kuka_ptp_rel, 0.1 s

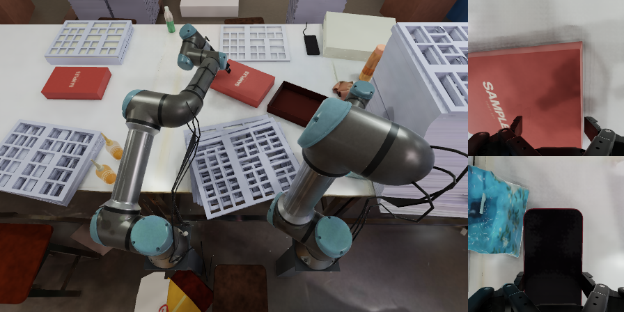R joints 57 -83 123 -129 -90 -36, 449 -413 65, -1 1 -100, -5 100 1, 79. L joints 78 -23 34 -118 -118 18, 922 90 54, 16 -51 -85, 60 73 -33, 87. Camera -171 19 984, 51 1 -86, 1 -100 -1

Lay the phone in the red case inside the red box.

R: PTP_REL {A1 0.00, A2 0.06, A3 0.00, A4 -0.05, A5 0.00, A6 0.00}
R: GRIP(39.1)
L: GRIP(87.6)
